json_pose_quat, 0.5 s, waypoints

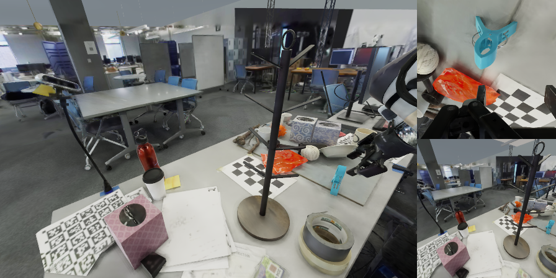R 500 -182 164, 51 -12 -85, -31 90 -31, 68. Camera 428 455 517, 71 -54 -46, -63 -78 -5
{"arm": {"position": [0.500, -0.182, 0.164], "rotation": [0.245, -0.192, 0.943, -0.113], "gripper": 0.068}}

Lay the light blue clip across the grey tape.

{"arm": {"position": [0.486, -0.202, 0.154], "rotation": [0.211, -0.174, 0.948, -0.164]}}
